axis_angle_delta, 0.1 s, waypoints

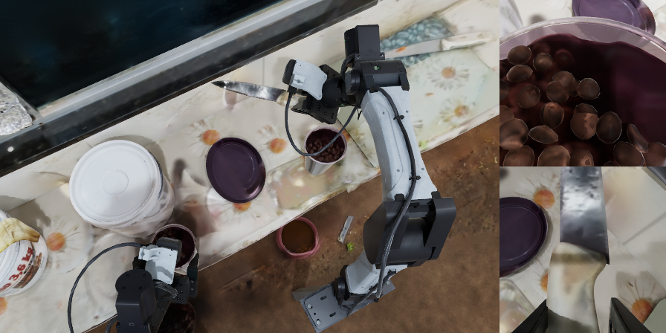R 402 -303 204, 49 40 -78, 73 -67 11, 37. L 241 69 126, 56 -50 -65, -62 -78 6, 79. Camera 100 -27 957, 28 -15 -95, -46 -89 0

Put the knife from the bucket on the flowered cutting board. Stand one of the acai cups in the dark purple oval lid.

right position: -1.2 -3.1 -1.8; rotation: 0.50 0.75 0.42 3.4; gripper: 3.2
left position: 3.4 -1.8 2.4; rotation: -0.03 -0.81 0.58 9.4; gripper: 7.4
